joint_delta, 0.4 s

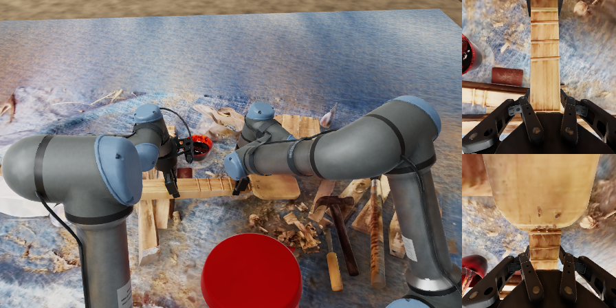R joints -56 -122 -95 -46 103 119, 591 -56 54, -4 25 -97, -100 -10 1, 61. L joints -96 -113 -103 -53 80 77, 571 137 79, 1 -17 -98, -99 -10 1, 62. Camera -370 26 1049, 75 -5 -66, -7 -100 0

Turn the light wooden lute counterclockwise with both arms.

R502510507484500493460 L503515497490500498459
